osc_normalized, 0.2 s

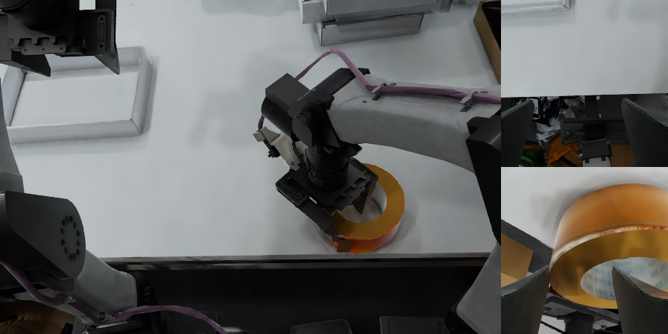R 177 -61 49, -2 -1 -100, 71 -71 0, 62. L 270 275 305, 45 1 -89, 1 -100 0, 87. Camera -128 6 721, 51 10 -86, 5 -100 -9

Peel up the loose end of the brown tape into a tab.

[-0.034, -0.025, 0.004, -0.002, 0.005, 0.217, -0.43, 0.000, 0.000, 0.000, 0.000, 0.000, 0.000, -1.00]
